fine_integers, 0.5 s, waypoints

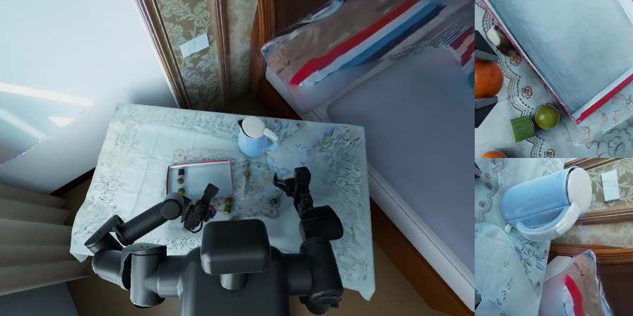R 365 -222 220, 82 13 -55, 15 -99 -1, 107. L 237 123 64, 24 -15 -96, -52 -85 0, 37. Camera 64 -15 1219, 34 0 -94, -2 -100 -1
36461,-22245,22000,-26915,-1897,-14475,10660,23659,12335,6397,29229,-8226,4246,3720

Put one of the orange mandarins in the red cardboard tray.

36461,-22245,22000,-26915,-1897,-14475,10660,28200,15804,7899,30539,-2551,5441,2650
